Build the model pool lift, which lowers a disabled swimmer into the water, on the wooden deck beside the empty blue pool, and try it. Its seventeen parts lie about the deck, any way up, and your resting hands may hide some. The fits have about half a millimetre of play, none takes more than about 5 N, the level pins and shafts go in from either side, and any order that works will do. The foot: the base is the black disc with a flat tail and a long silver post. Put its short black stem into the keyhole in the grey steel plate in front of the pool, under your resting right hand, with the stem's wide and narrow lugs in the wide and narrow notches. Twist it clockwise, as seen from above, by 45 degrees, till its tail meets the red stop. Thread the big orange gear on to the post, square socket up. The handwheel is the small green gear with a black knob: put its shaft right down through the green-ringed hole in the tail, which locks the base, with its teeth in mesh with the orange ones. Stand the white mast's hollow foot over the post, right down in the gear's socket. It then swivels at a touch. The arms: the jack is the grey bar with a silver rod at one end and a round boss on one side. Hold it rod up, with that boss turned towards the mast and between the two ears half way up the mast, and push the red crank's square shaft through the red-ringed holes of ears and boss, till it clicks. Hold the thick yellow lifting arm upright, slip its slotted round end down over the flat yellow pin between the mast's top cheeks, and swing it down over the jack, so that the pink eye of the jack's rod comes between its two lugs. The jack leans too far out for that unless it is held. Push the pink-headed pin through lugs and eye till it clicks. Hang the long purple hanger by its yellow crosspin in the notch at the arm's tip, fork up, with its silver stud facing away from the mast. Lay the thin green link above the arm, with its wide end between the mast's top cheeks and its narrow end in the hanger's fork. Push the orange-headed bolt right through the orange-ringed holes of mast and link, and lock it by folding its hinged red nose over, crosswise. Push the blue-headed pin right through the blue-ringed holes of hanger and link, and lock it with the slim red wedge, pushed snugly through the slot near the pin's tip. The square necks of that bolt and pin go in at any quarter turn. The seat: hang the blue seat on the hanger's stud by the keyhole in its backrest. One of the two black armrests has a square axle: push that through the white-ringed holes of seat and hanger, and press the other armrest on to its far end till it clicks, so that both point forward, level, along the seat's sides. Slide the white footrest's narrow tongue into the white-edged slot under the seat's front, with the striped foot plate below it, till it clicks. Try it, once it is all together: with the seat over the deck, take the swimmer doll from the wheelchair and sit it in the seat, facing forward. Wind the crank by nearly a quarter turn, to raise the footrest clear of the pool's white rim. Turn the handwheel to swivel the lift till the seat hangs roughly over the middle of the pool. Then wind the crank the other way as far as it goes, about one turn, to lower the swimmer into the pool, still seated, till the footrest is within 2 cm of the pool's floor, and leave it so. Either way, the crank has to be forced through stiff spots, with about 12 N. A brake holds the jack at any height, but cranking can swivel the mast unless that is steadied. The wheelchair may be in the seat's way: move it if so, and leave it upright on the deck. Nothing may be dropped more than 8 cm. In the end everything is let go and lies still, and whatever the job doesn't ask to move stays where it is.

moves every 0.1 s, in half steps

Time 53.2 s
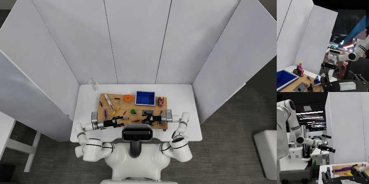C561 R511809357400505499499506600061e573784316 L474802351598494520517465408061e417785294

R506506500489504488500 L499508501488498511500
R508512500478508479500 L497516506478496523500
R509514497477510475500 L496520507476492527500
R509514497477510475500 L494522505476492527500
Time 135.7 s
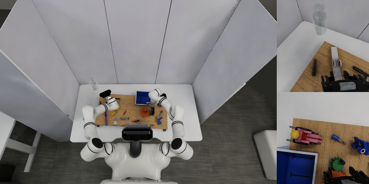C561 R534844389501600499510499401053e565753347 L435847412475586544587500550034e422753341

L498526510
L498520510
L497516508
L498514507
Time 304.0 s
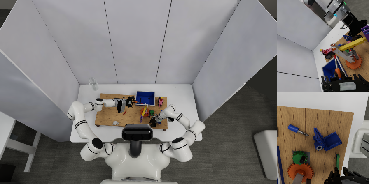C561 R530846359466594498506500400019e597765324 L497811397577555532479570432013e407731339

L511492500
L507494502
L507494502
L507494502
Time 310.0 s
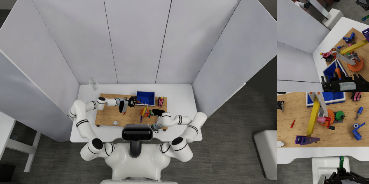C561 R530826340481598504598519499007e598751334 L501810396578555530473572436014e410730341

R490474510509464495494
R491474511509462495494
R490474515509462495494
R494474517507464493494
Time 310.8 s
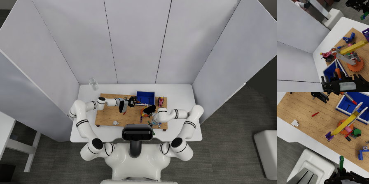C561 R528816346487599506584507553007e590742343 L501810396578555530473572436014e410730341

R491478514504464493494
R488478514506464495494
R487478515506464495494
R488478517506464495494
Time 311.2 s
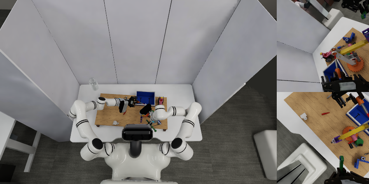C561 R527813349491599507567501574007e586738346 L501810396578555530473572436014e410730341

R489478518506462495494
R489478518504462493494
R489478518504464493494
R488480517504464493494
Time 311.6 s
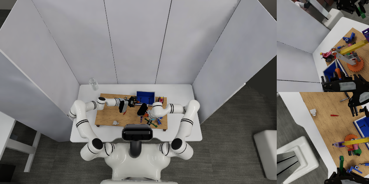C561 R525809352494599508543495590007e582733349 L501810396578555530473572436014e410730341

R490480515504464493494
R487482515504464493494
R487484515504462493494e476496509
R488484514504462493494e474498508
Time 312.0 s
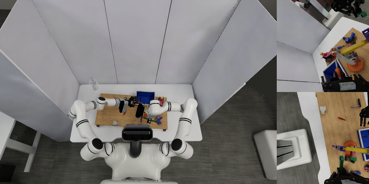C561 R524805356497599510516490598007e578731351 L501810396578555530473572436014e410730341

R487486515504464493494
R485486516503464492494
R487488515503464492494
R487488515503464492494
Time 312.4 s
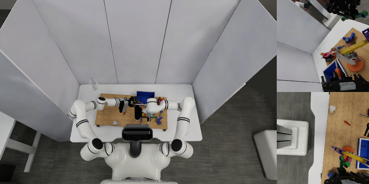C561 R522803359501599513488487599007e573729352 L501810396578555530473572436014e410730341

R488490514503462492494
R487492515502462493494
R487492515503464492494
R487492515503464492494
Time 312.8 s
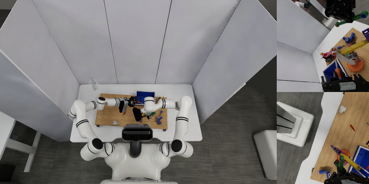C561 R520801363504599515460487591007e569726353 L501810396578555530473572436014e410730341

R484494515503462492494
R485496516503464492494
R484496515503464492494
R484496515503464492494
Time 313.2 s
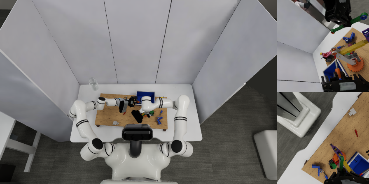C561 R518801366506598518436490576007e565725353 L501810396578555530473572436014e410730341

R484496515503464492494e477504502
R485496516503464492494e479506501
R484496515502464490494
R484496515502464490494
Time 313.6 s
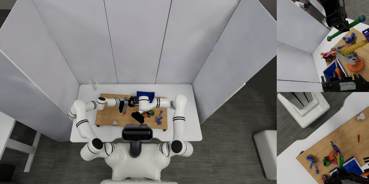C561 R516800370508597522417494556007e562725353 L501810396578555530473572436014e410730341

R484498515503462492494
R484500515503464492494
R488500508502480496494
R491504503501492501494
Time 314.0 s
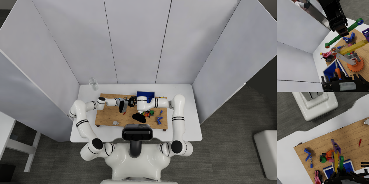C561 R515800372508596525408498539007e560724353 L501810396578555530473572436014e410730341

R494508503
R496512501500496500493
R494512500
R494512500500496500493
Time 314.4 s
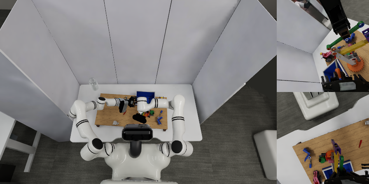C561 R515803373508596526407498537007e560725353 L501810396578555530473572436014e410730341

R494510500
R494506500
R496502498
R496502498
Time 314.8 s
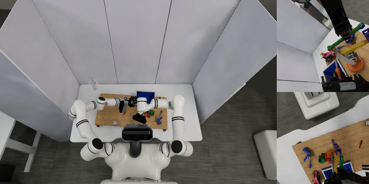C561 R514804373508596526407498536007e560726353 L501810396578555530473572436014e410730341

R496500498
R496500498
R496500498
R496500498
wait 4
R500504500501498499493
R500510500502498496493
R501510501
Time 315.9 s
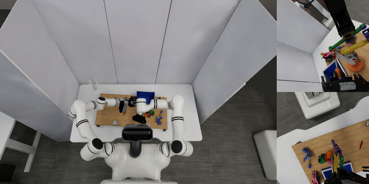C561 R514805372509596526406499535007e559727353 L501810396578555530473572436014e410730341

R501506501
R503506503
R503506503
R501508501
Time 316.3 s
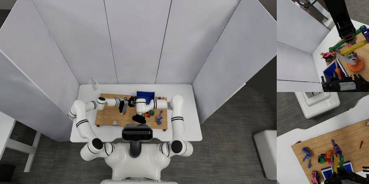C561 R514806373509596527406499535007e559727353 L501810396578555530473572436014e410730341

R501512499
R503514497
R503510497
R503506497
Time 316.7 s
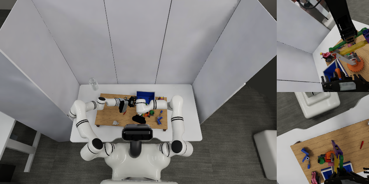C561 R514807373509596527406499535007e559728353 L501810396578555530473572436014e410730341

R503504497
R504504499
R504502499
hold
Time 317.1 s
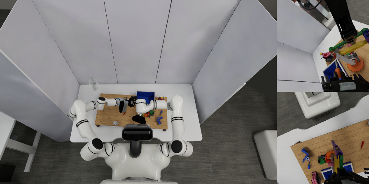C561 R514807373509596527406499535007e559728353 L501810396578555530473572436014e410730341

hold
hold
hold
hold
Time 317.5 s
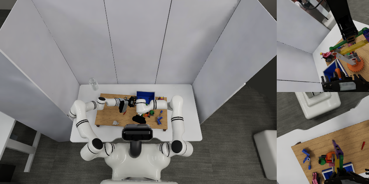C561 R514808373509596526406500535007e559728353 L501810396578555530473572436014e410730341

hold
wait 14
R499498501491498503493
R500496503480496505493
R503500503486500505493
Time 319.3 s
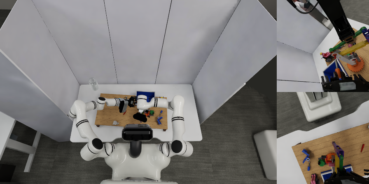C561 R514807373507598520405500532007e560728353 L501810396578555530473572436014e410730341

R501502501494504503493
R499502496
hold
hold
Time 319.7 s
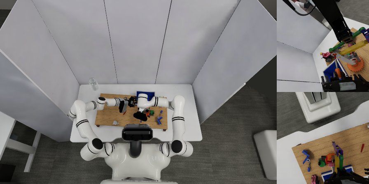C561 R514807373507598518406500533007e561728353 L501810396578555530473572436014e410730341

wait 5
R497502500
R496504498
R497506500
R500508503503500497493
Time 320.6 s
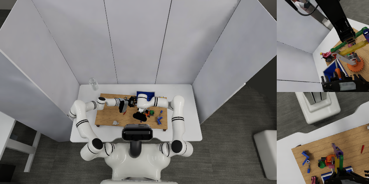C561 R514808373507598518406501534007e560728353 L501810396578555530473572436014e410730341

R500510503506500497493
R499510501506500497493
R500508500506500497493
R501508501506498497493
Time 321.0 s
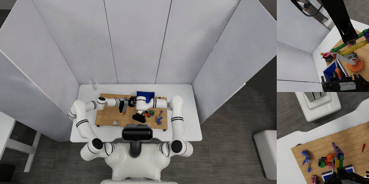C561 R514810373509597521406501534007e559729353 L501810396578555530473572436014e410730341

R501508501506498497493
R499508501507500499493
R499510501507498499493
R500510500
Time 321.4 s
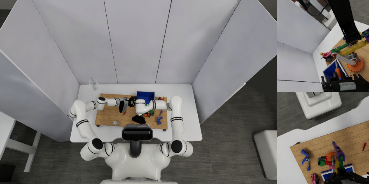C561 R514811373510596526406501534007e558730353 L501810396578555530473572436014e410730341

R500506500
hold
hold
hold
R500500503
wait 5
L500500500513500493490
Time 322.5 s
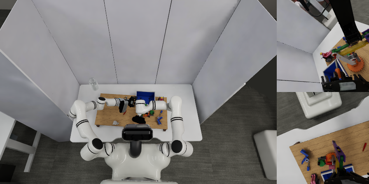C561 R513812373510596526406500533007e558730353 L502810396579554531474574438014e409732340

L500500500527500488490
L496510493527498485490
L497508494529498484490
L500508494530498486490
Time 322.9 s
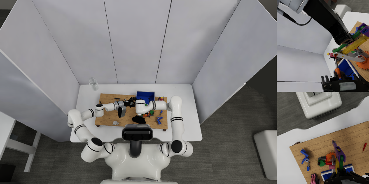C561 R513812373510596526406500533007e558730353 L502809397583537541481589458014e402749331

L500508494529496484490
L500506494529498484490e509572456
L500506494529498484490e518560467
L503498497528498483490
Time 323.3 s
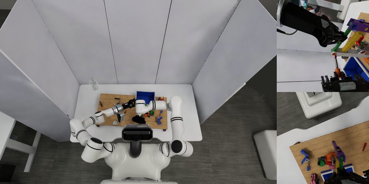C561 R513812373510596526406500533007e558730353 L501810396585519549490598480014e405764322

L504498493529500484490
L504498493530500483490
L506498495530500483490
L509496492517502489490e541522506
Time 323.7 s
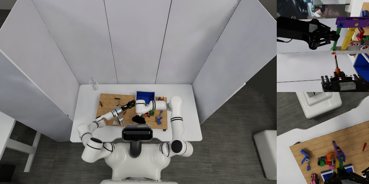C561 R513812373510596526406500533007e558730353 L501811396586500551499600501013e413774318

L512494492506502495490e511502509
L503494500
hold
hold
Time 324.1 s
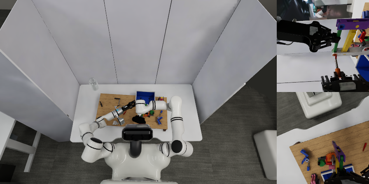C561 R514812373510596526406501533007e558730353 L501810396586498551501600503014e415774319

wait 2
L500500500499498501490
L504500499
L506502497
L506500497
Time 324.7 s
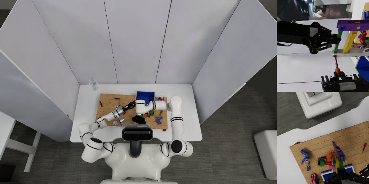C561 R514812373510596526406501533007e558730353 L502810395586499551500600502014e414774319

L509500497
L509500497e504498507
L509500497e503496509
L509498497
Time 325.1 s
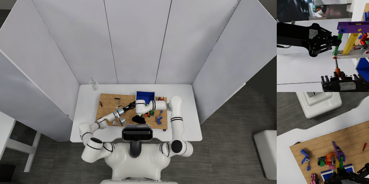C561 R514812373510596526406501533007e558730353 L504810395586499552501600502014e414774319

L511498498
L510500496
L510500496
L512500495
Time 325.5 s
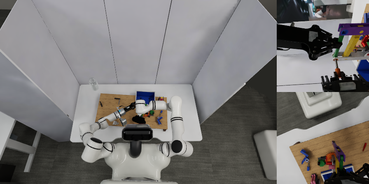C561 R513812373510596526406500533007e558730353 L506810394586499552500600502014e415774319

L510500496
L510498496
L510498496
L509500497
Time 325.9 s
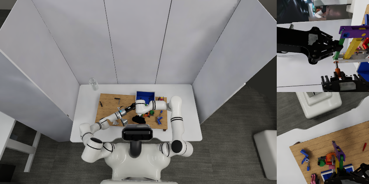C561 R513812373510596526406500533007e558730353 L508810393586499552500600502014e415775319

L504500499
hold
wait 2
L506498497
L510498496
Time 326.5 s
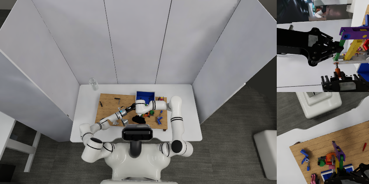C561 R513812373510596526406500533007e558730353 L509810393586499552500600502014e415775318

L509500497
L511500498
L511498498
L510498496
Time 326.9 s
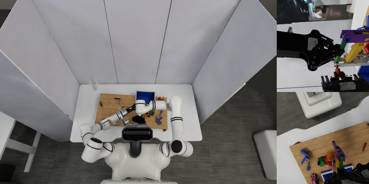C561 R513812373510596526406500533007e558730353 L511810392586499552500600502014e416776318

L507498496
L509498497
L509498497
L509498497
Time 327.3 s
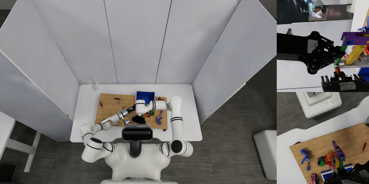C561 R513812373510596526406500533007e558730353 L512810392586499552500600502014e416776318

L506498497
L506498497
L506498497
L506498497
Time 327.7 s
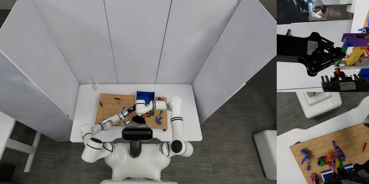C561 R514812373510596526406501533007e558730353 L513810392585499552500600502014e417776318

L507498496
L509498497
L507498496
L506498497
L506498497
L506498497
L506498497
L506498497
L506498497
L504498496
R500500500500500500514 L504498496
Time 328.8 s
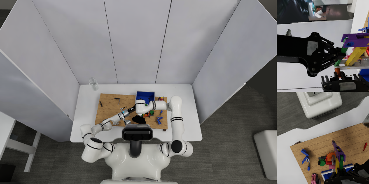C561 R514812373510596526406501533008e558730353 L513810391585499552500600502014e417776318

R504500499500500500509 L506498497
R504498499501500499506 L503498497
R507496499
R506496500
